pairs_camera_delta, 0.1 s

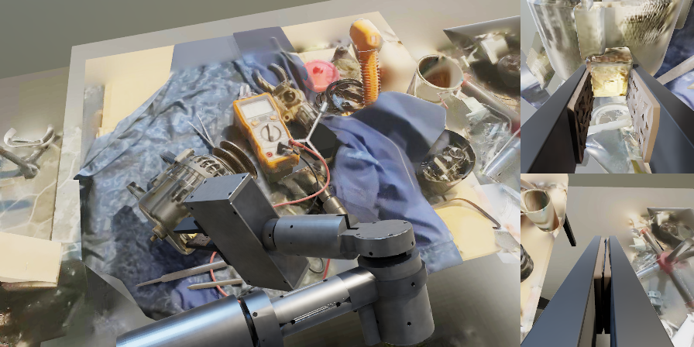R 575 -95 513, -18 -35 92, 97 -22 10, 0. L -98 84 562, -70 9 71, 50 77 40, 20. Camera 647, 0 -49 -87

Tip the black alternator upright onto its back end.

R: position x=+0 y=+0 z=+0 rotation rx=+0.0 ry=+0.0 rz=+0.1 | L: position x=-1 y=+3 z=-1 rotation rx=-1.6 ry=+1.4 rz=+3.6 grip=-20
